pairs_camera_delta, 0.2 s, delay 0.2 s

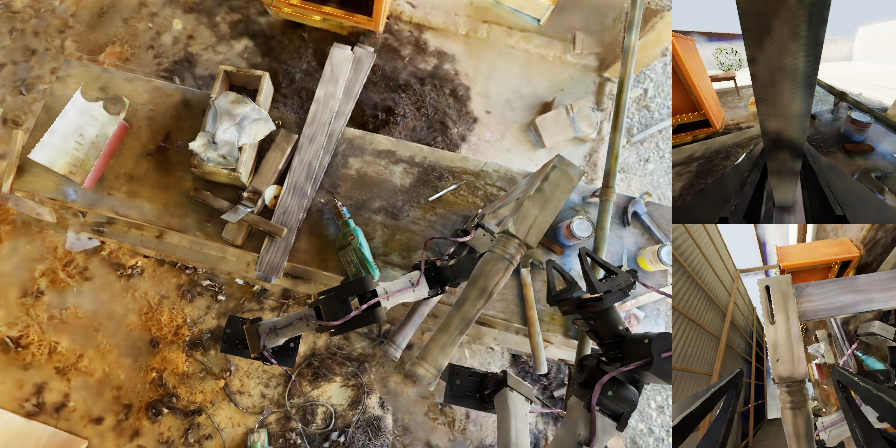R 418 66 708, -39 -88 26, -8 31 95, 88. L 381 -6 996, 60 -74 29, 79 59 -14, 27. Camera 1138, 0 -23 -97

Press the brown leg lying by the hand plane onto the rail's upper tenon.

R: position x=-3 y=-2 z=-15 rotation rx=+5.6 ry=+6.3 rz=-2.5 grip=+1 | L: position x=+0 y=-8 z=-29 rotation rx=+0.9 ry=+4.6 rz=-1.1 grip=-5
